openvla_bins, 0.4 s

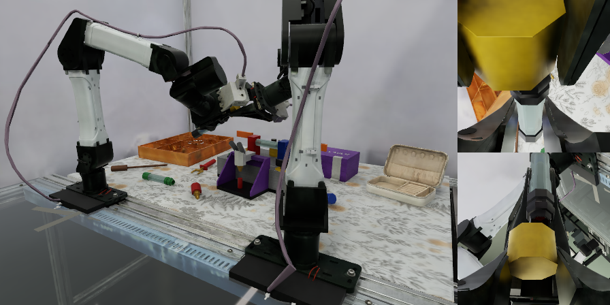R 12 -120 836, -80 37 47, 20 91 -37, 35. L -46 -81 877, 49 28 83, 20 89 -41, 21. Camera 350, -1 -97 -26

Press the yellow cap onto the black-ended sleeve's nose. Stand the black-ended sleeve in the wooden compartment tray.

128 128 128 128 127 128 0 128 128 128 128 128 128 0
